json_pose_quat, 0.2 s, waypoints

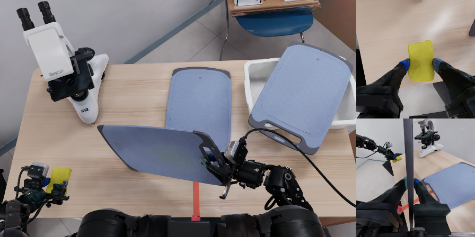R 208 -27 238, 37 88 -29, 88 -44 -21, 8. L 189 436 89, 58 -11 -81, -18 -98 0, 51. Camera -3 1 994, 40 5 -91, -1 -100 -6
{"right": {"position": [0.208, -0.027, 0.238], "rotation": [0.383, -0.713, -0.368, -0.458], "gripper": 0.008}, "left": {"position": [0.189, 0.436, 0.089], "rotation": [0.030, 0.947, -0.084, 0.309], "gripper": 0.051}}

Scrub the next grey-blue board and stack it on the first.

{"right": {"position": [0.212, -0.028, 0.245], "rotation": [0.345, -0.672, -0.433, -0.492], "gripper": 0.000}, "left": {"position": [0.188, 0.435, 0.088], "rotation": [0.029, 0.946, -0.081, 0.312], "gripper": 0.010}}
